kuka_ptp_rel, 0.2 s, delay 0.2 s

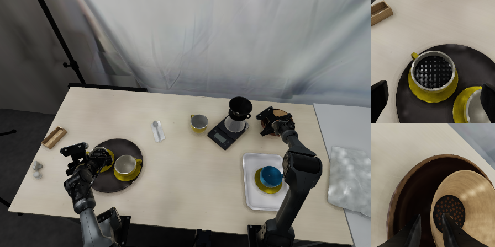R joints -7 121 -79 -6 17 -40, 526 -382 91, 61 -11 -78, 45 -76 46, 22. L joints 34 46 -28 -17 32 22, 218 406 189, 67 31 -68, 42 -91 0, 99. Camera -137 15 1023, 56 3 -83, 8 -100 2

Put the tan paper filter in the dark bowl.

R: PTP_REL {A1 0.44, A2 -3.34, A3 2.22, A4 -0.50, A5 1.27, A6 0.83}
R: GRIP(23.8)
L: GRIP(99.8)
